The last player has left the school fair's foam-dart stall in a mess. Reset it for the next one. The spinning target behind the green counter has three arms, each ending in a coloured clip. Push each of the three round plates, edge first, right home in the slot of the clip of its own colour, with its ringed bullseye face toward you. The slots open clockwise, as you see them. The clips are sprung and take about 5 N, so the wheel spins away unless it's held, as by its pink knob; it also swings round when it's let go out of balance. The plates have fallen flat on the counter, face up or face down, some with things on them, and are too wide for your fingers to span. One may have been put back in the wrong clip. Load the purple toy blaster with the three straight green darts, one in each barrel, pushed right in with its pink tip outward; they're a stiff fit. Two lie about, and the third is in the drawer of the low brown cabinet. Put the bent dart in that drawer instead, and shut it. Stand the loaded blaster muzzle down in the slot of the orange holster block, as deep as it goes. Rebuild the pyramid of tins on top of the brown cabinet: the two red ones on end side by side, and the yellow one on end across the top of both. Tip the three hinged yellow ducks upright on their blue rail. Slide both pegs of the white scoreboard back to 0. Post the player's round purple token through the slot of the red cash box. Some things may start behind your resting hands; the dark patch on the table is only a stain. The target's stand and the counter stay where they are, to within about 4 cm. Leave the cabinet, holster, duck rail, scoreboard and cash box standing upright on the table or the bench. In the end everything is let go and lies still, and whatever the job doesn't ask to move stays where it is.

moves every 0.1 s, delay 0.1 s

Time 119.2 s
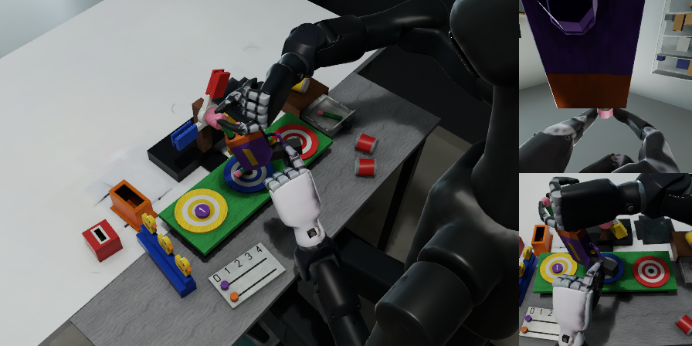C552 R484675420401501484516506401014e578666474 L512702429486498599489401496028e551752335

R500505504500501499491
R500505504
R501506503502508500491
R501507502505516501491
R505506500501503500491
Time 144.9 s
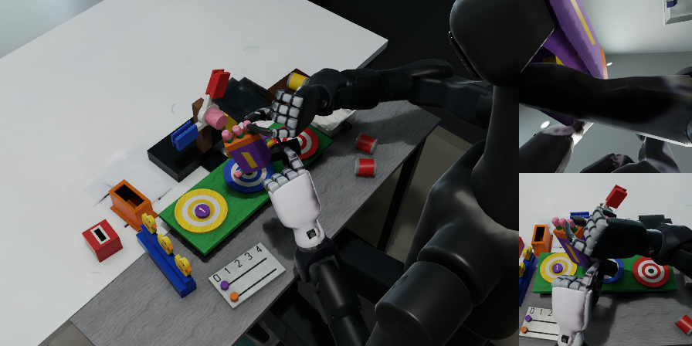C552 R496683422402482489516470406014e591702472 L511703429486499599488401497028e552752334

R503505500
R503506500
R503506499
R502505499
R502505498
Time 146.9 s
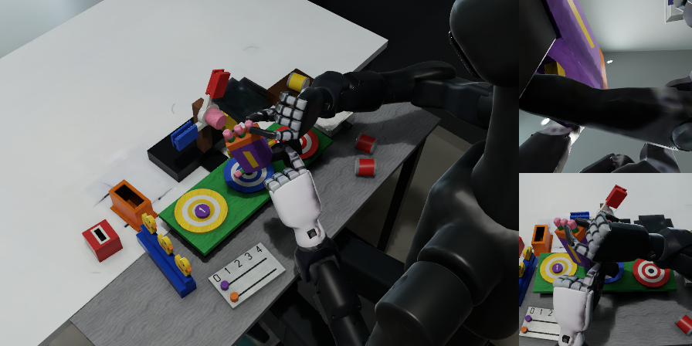C552 R497684423402481489516471406026e592703472 L512703429486499599488401498028e552752334

R499502500
R499503501
R499502500
R499502500
R501496501
R502489502
R508482502499500499500
R513475504497500500500
R518480509490499498500
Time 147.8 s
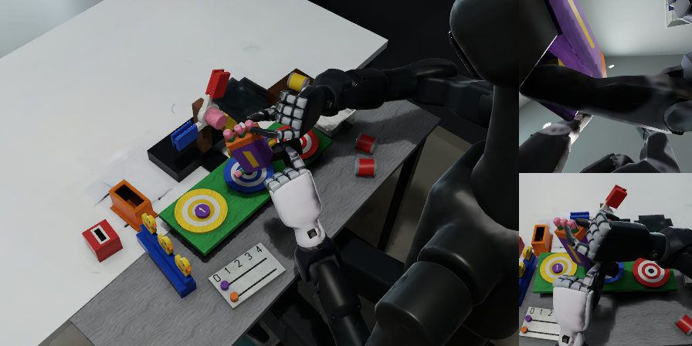C552 R499683422402485489515470406026e594702473 L512702429487498599489401497028e552752335

R519487516483499497500 L499505501
R519494521480500496500 L499506502
R519498521479500495500 L500506502
R520498521479500495500 L500505501
R520498521480501495500 L500504501
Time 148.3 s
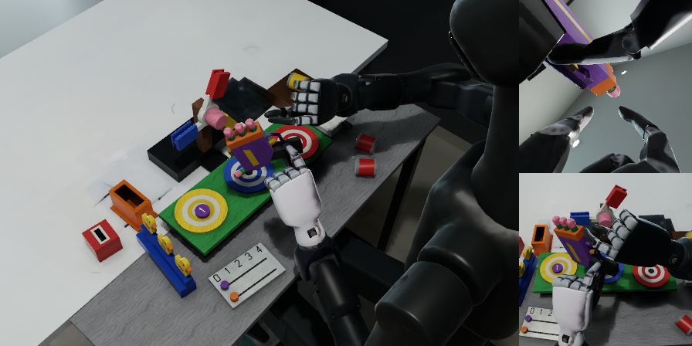C552 R506683426401494488513447416026e601706475 L512701429487497599489401496028e551752335

R520499522480501495500 L500502500
R520499523480501495500
R520500524479501495500
R521500524479502496500e528518492
R522502524479502496500e529518491
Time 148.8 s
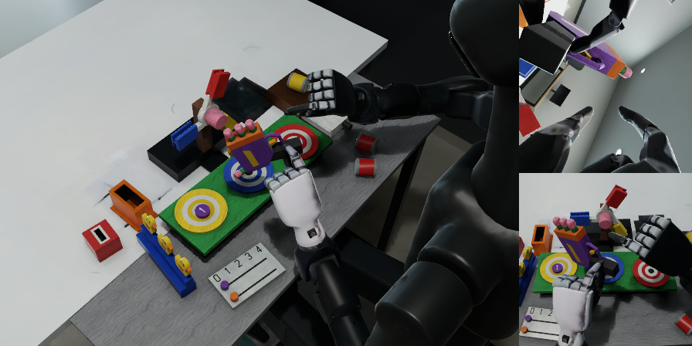C552 R516686433401503486506419442026e614714473 L512702429487498599489401496028e552752335

R522504524479502495500
R523505526479502495500
R523504527480503496500
R524505527480503497500
R525505527479503497500
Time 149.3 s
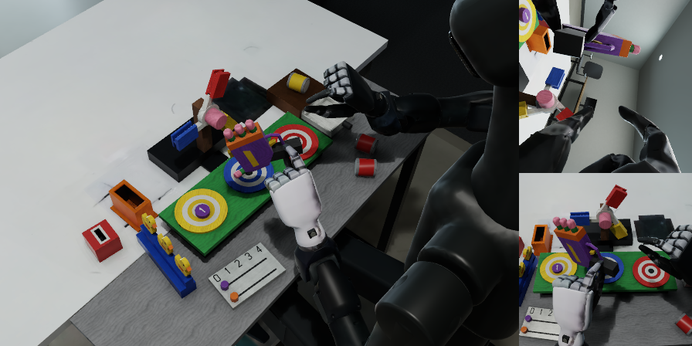C552 R526690441402509483496404474026e627720469 L512702429487498599489401496028e552752335

R526505528479503497500
R527505528480503497500
R527506529480503497500
R527507530480504497500
R528508530480504498500
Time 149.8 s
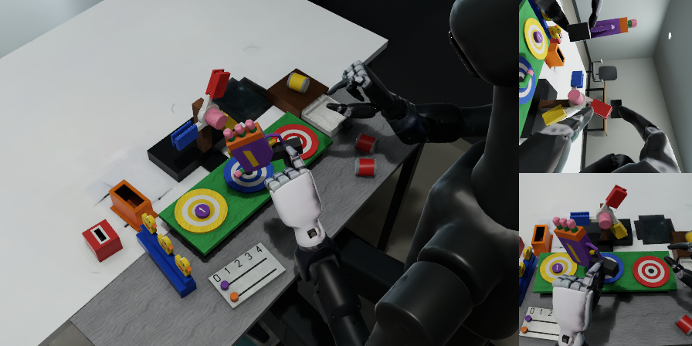C552 R538694451403509479489401510026e641723464 L512702429487498599489401496028e552752335

R529508529480503498500
R529509530480503498500
R530508531480503498500
R530509531481503499500
R531509531482503499500
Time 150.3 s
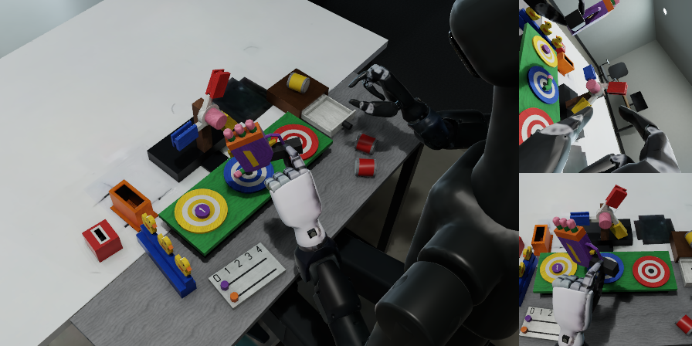C552 R549699461403506477485410541026e653722461 L512702429487498599489401496028e552752335

R521505524488503499500
R521505525490503500500
R524505528487502502500
R522505528489502501500
R522505526488504499500
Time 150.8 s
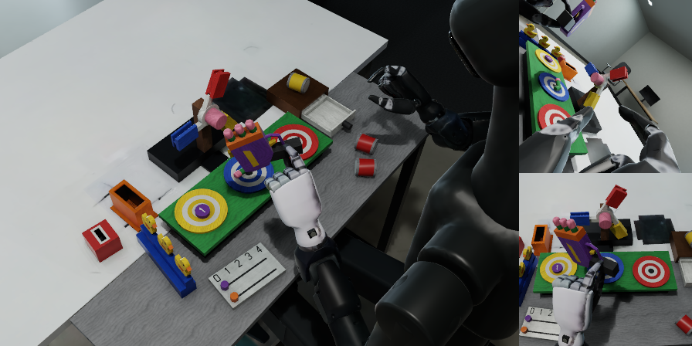C552 R561703470403499474484424564027e663719458 L512702429487498599489401496028e552752335

R515501519494501502500e476577403
R518506515492498504500e420607365
R523523513483499507500e415592380
R525528513482501506500
R529524516482502508500
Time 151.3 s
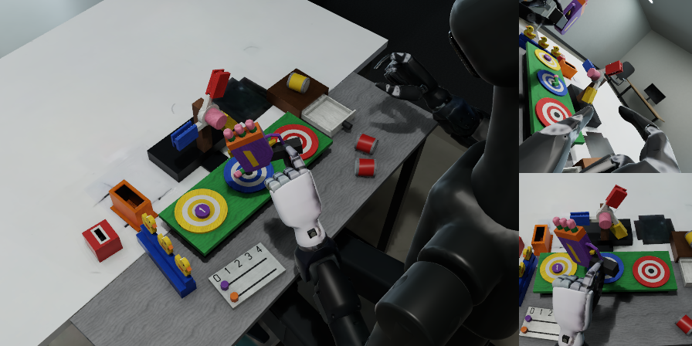C552 R565701478404499472481428567027e659735439 L512702429486498599489401496028e552752335

R521522509483500508500
R510513506487500507500
R509502509493501505500
R511497512496501504500e489503497
R510497511497501503500e486504497
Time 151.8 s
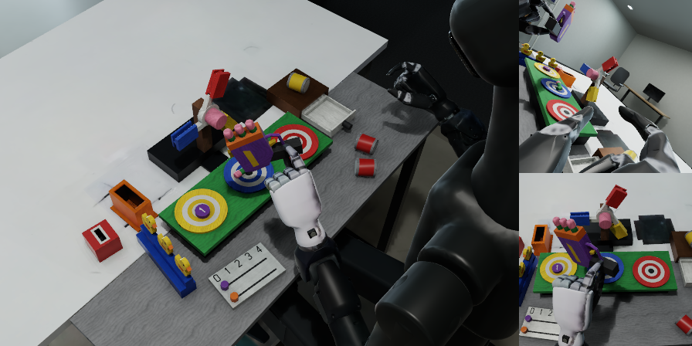C552 R575710483404487474486442580027e645745421 L512702429486498599489401496028e552752335

R507497510496501503500
R504497508496500503500
R508497511496500503500e487503500
R507497511496500503500e483503499
R503494509497501503500
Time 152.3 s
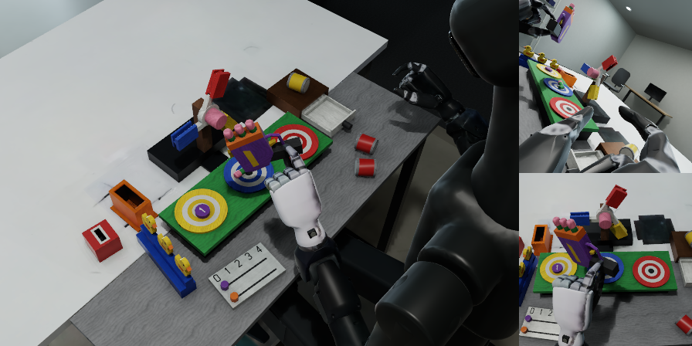C552 R578711485405485473485445582027e643746420 L512702429486498599489401496028e552752335

R499494504498500503500
R501493505
R502493505
R503493505
R502495504
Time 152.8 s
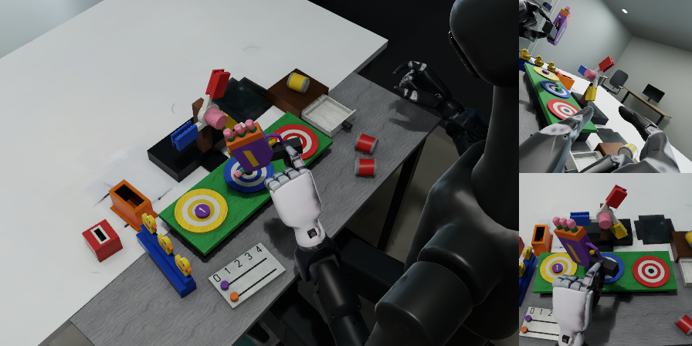C552 R579711487405482474487447584027e640747420 L512702429486498599489401496028e552752335

R501497502
R500498501
hold
hold
hold
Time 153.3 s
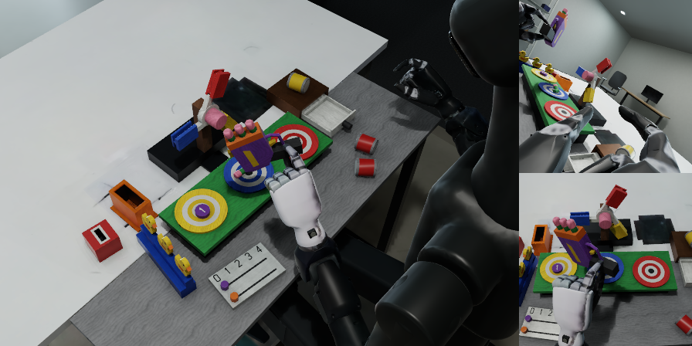C552 R579710488405481474488447584027e640747420 L512702429486498599489401496028e551752334

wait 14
L499501501495497505490
L499502501490494511490
L499502500488493514490
L498502499488493514490
L498502499488493513490e498500494
L498502500488493513490e499500496
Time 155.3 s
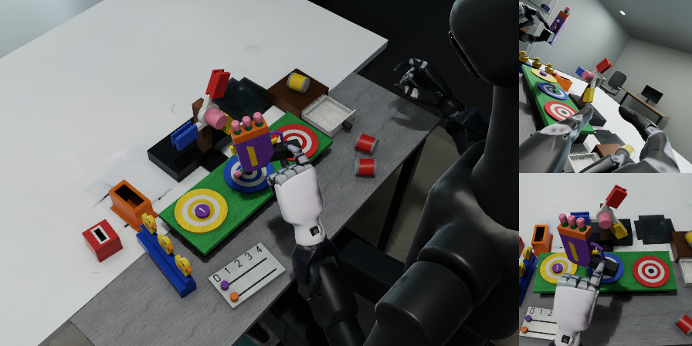C552 R579710488405481474488447584027e640747420 L511704430475512596507401514028e549752332

L497502499488493513490
L498502499488493513490
L498502499488493513490
L498503501488493513490
L498505501487493514490
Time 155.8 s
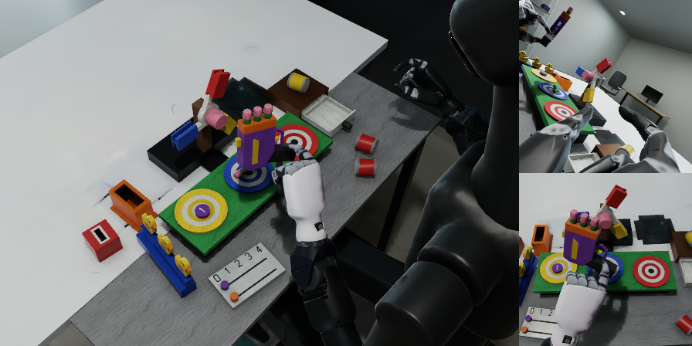C552 R579710488405481474488447584027e640747420 L510705430460524588523409535028e547752330

L498504502488494514490
L497504502488494513490
L496505503488494513490
L497505503489494513490
L497504503490495512490
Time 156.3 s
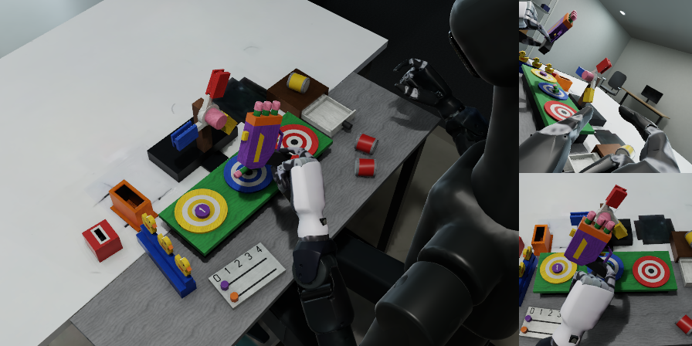C552 R579710488405481474488447584027e640747420 L508710431443532576536427558028e543752328

L498503503493496509490
L497502502494497508490
L497503502493497508490e480497497
L496504503492496509490e476495497
L498501503495498508490
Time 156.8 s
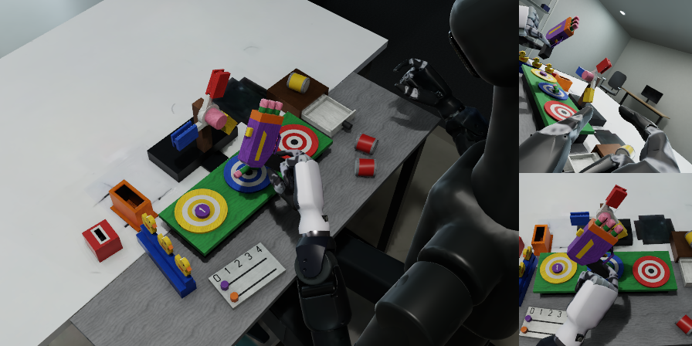C552 R579710488405481474488447584027e640747420 L506713432432534565540443571028e538751327

L501498502498500504490
L500498501
hold
hold
hold
hold
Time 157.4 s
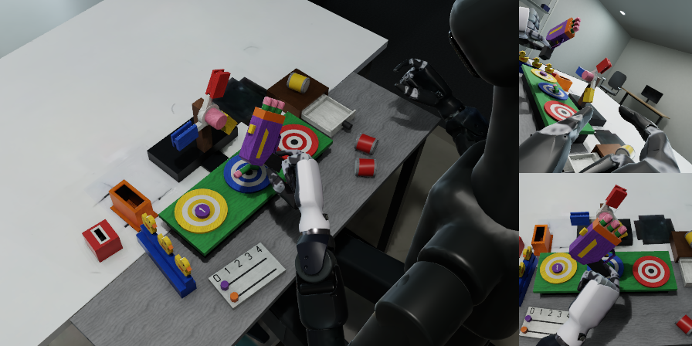C552 R579710488405481474488447584027e639747420 L506714432429532563543449575028e534750327

hold
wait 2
R488487490508502496540
R476474480515503493540
R473471474518503494536
R473477474517502495519e479503495
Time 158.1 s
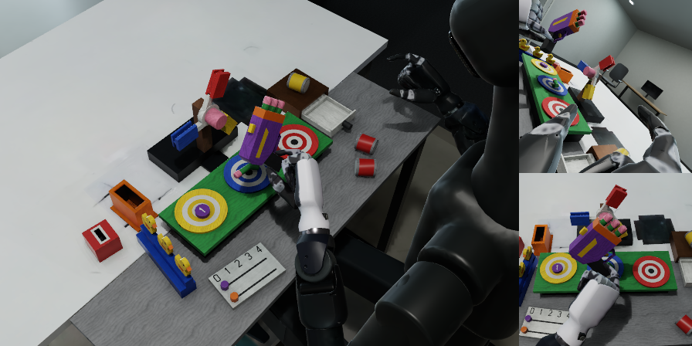C552 R574705483403492475486437577067e638747420 L506714432429532563543449575028e534750327

R481486482511502497511e482503495
R480487481512502497500
R477488478516503494500
R475486475518503494500
R476485475519503494500
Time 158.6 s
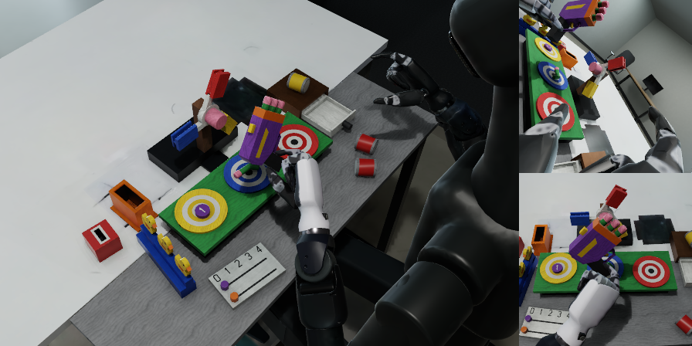C552 R562700472402509480480423560079e631748418 L506714432429532563543449575028e534750327

R477486476519503494500e497499505
R477486476519503494500e502499509
R480488478519503493500
R482488481519504493500
R480488479519503493500e500497515
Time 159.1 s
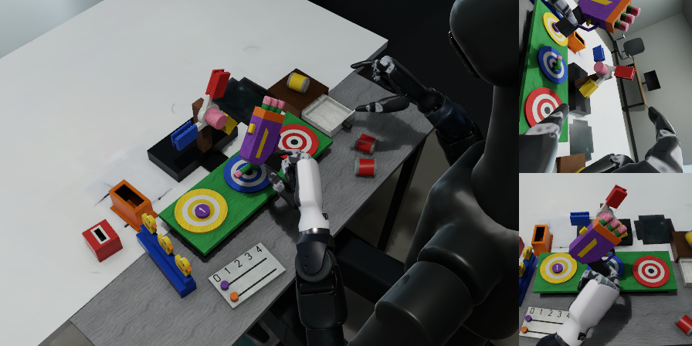C552 R551696460404526491472410534080e628748420 L506714432429532563543449575028e534750327

R478488477519502494500e502496518
R482489480520504493500
R482489483520505493500
R479488477519502493500e491494522
R478487477519502494500e490493526
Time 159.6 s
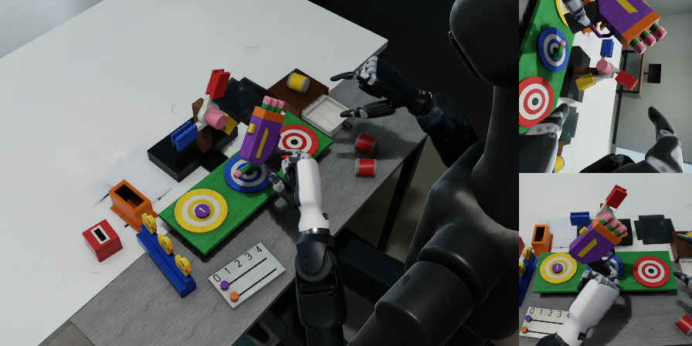C552 R539693449409540507460409508080e625747425 L506714432429532563543449575028e534750327

R480488479520503493500
R480488481520504493500
R477487476519503494500e474489523
R477485475519502495500e471487525
R478485478520502495500
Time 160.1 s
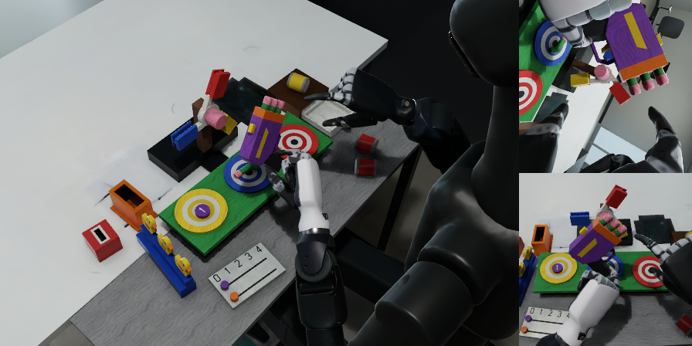C552 R528693437416549525447417482080e616744434 L506714432429532563543449575028e534750327

R478484481520503495500
R484487483512501498500e475486518
R485486485510500499500e477484520
R486491491513502497500
R485491491513503497500
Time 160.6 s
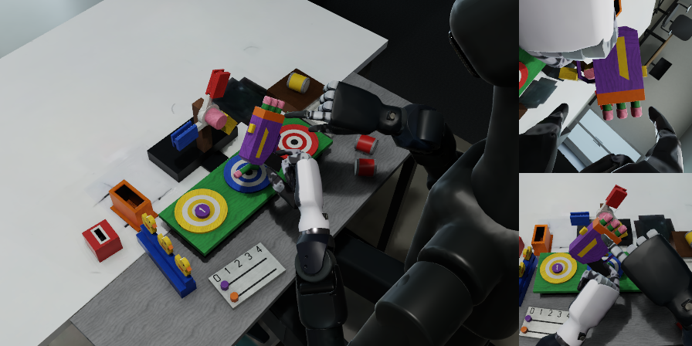C552 R520690429422548540439429466080e603738441 L506714432429532563543449575028e534750327

R489493491508501498500
R490496496504500500500e491488516
R490500501e499489519
R491502509503501499500
R492501510503502499500
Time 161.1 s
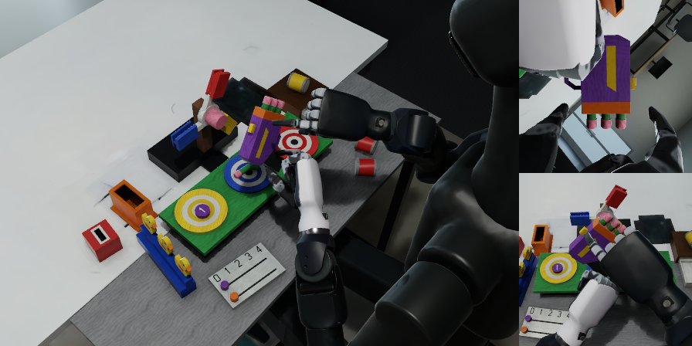C552 R515690426424547544436434460080e597733445 L506714432429532563543449575028e534750327

R492503506
R493503503
R493503504
R495502503e501496507
R497501503e501496507
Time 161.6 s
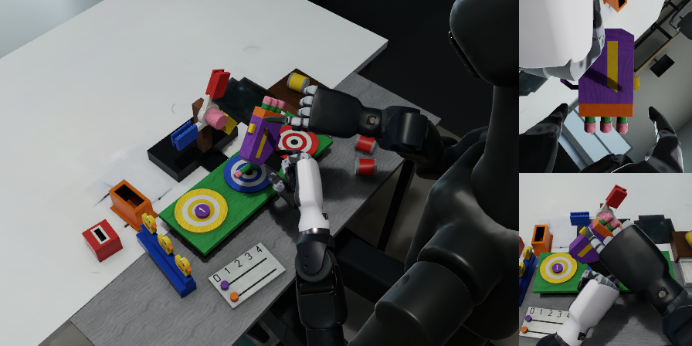C552 R512691428424547546435435460080e597732447 L506714432429532563543449575028e534750327

R499499503
R500499503
hold
hold
hold
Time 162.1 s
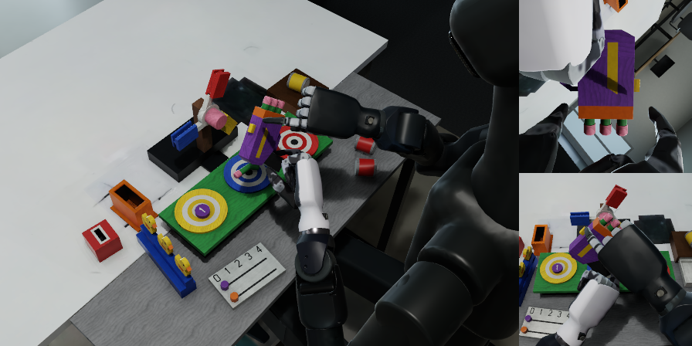C552 R512691429425547546435435460080e597731448 L506714432429532563543449575028e534750327

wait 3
R494502502501499501500
R490503504
R492505506
R493504505
R493503504
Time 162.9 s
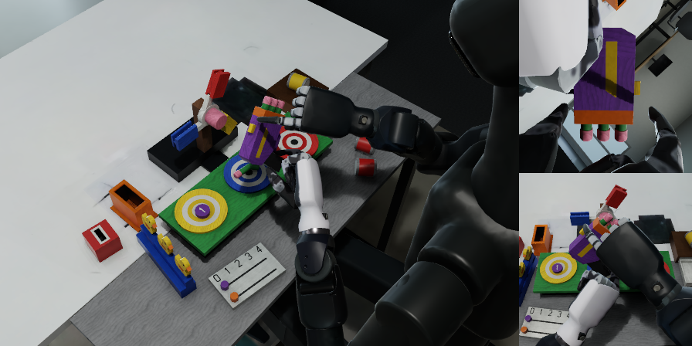C552 R509692430424545546436435458080e597731449 L506714432429532563543449575028e534750327

R493504504
R494504504
R494503504
R494503504
R495502503
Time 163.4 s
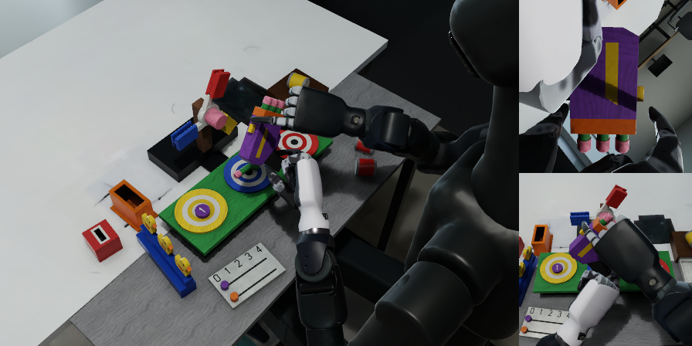C552 R506694432424545546436435458080e597731449 L506714432429532563543449575028e534750327

R498502502500500500461
R499500500500500500461
R500500500500500500482
R500500500500500500484
R500500500500500500484
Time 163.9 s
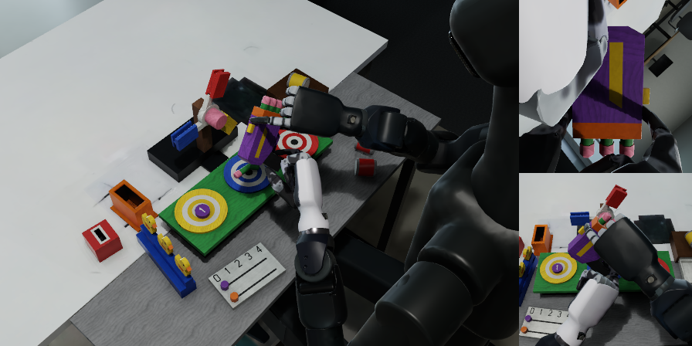C552 R505694432424546546436436458065e597731449 L505713432428531562542448575028e534750327

R500500499500500500484
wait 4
L501501500500500500524
L501501500500500500524
L500501500500500500514
L499499499500499500506
L499499499500499500505
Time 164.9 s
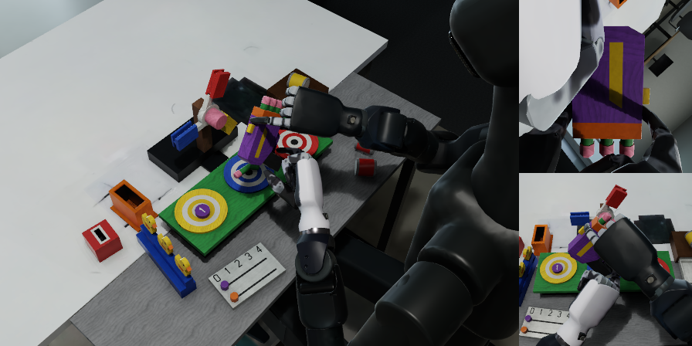C552 R504695433424545547436436458065e597731449 L506714432429532563543449575039e534750327

hold
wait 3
L506497494
L512494488
L516494485
L517495484e494497483
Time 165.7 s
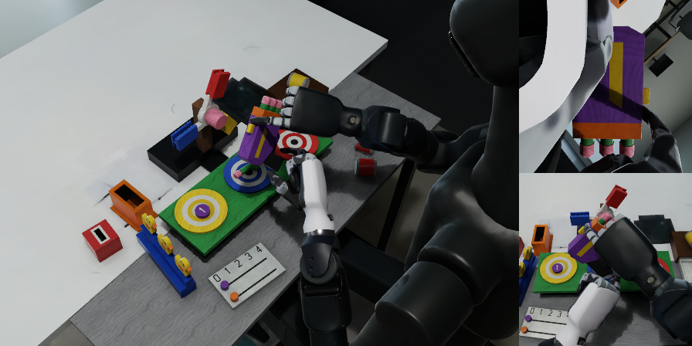C552 R504695433424545547436436458065e597731449 L508711430428531562543449575040e534750325

R499502503492498501490 L516496485e490496484
R497505506484497502490 L516495486
R496508509480497502490 L506494488500503502496
R495512507480496501490 L496496488500504503500
R495511507480497501490 L490496488500504505500e468488480
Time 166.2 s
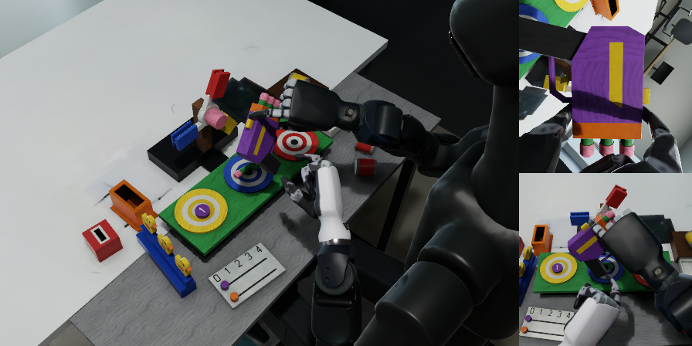C552 R503695434421552533439427469065e599732448 L514709423429530563544449574040e532749319

R496510507480497502490 L490494488500504506500e467486481
R496510505480496502490 L492493490500504506500
R496511505480496501490 L493494491500504505500
R496511505480497501490 L493493491500504505500
R496510504479497502490 L493493491500504506500
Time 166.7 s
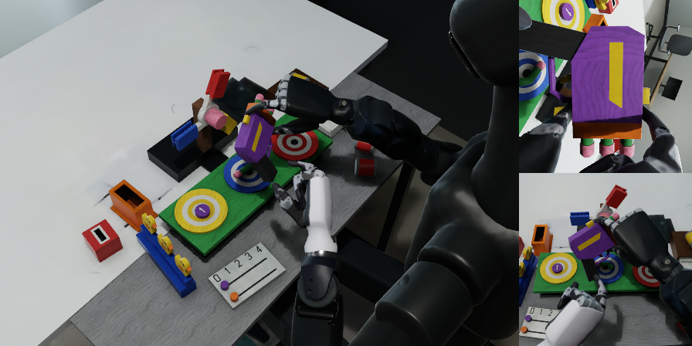C552 R502698437418557509442419491065e601736444 L510707418431525568552453571040e521744311

R496510503479497502490 L494492491501504506500
R496510503479497502490 L494493492500504506500
R496510502480496502490 L494494493500504505500e480485487
R496510501480496502490 L495494493500504505500
R496510501480497502490 L496495495500505506500
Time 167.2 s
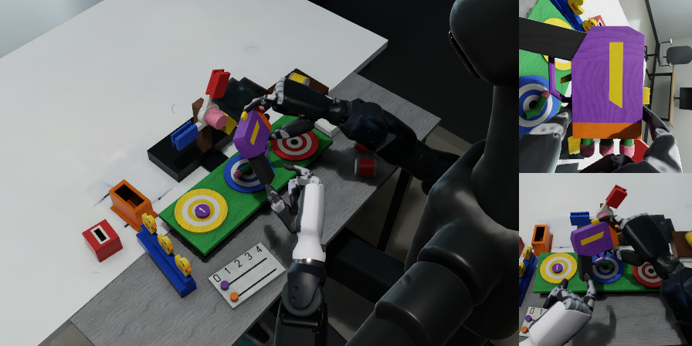C552 R500701440417553485445418517065e601738438 L508703414433519572561457567040e514738305

R496509499480496502490 L497496496500505506500
R496509497479495502490 L496496497500504505500
R497509498480496502490 L496496497500504505500
R497508497480496503490 L496497499500504505500
R497508497480496503490 L496497500500504505500
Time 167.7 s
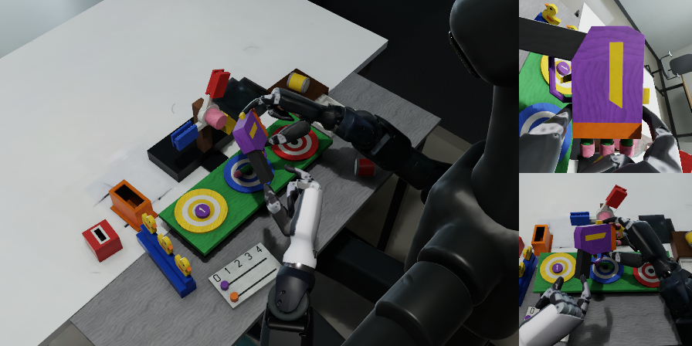C552 R499704441417544465445426538065e600740433 L508701413438513577569462562040e508733301

R497509496480496502490 L497497502500504505500
R497509496479496502490 L497497502500504505500
R497508494479496502490 L498498504500504505500
R497509494480496502490 L498499505500503505500
R497509493480496502490 L498500507500504505500
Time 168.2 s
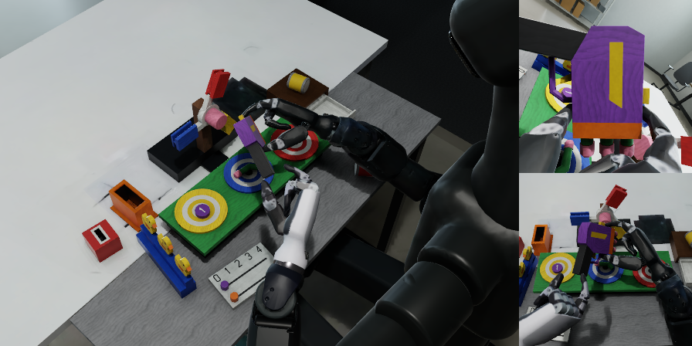C552 R499706442418523448445442560065e599742425 L507700414443508581576469557040e503730301

R497509493480496502490e501502491 L499500508501504505500
R498506494487497502490e503501498 L499500506500502504500
R499507498490498501490 L500500506500502503500
R500506500489498501490 L501501507500503503500e500504508
R499506499487498501490 L500502508500503503500e501505509
